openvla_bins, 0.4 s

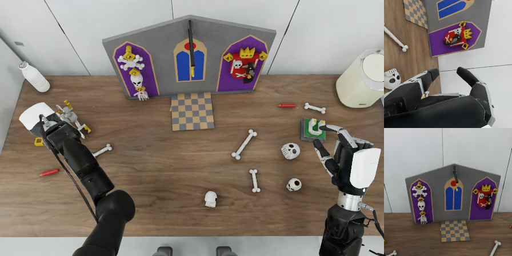R 322 18 649, -42 -61 68, 11 -77 -63, 30, tips -9 129 178, -6 180 173, -12 129 110, -34 125 105, -51 127 109. L -450 -2 871, 8 34 94, -57 -75 32, 21, tips 52 135 169, 48 178 163, 41 131 105, 62 128 97, 78 128 96. Camera 849, 0 -41 -91

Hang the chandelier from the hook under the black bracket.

128 128 128 128 128 128 94 128 128 128 128 128 128 128 128 128 128 128 128 128 128 128 135 107 90 133 120 165 0 128 128 128 128 128 128 128 128 128 128 128 128 128 128 128
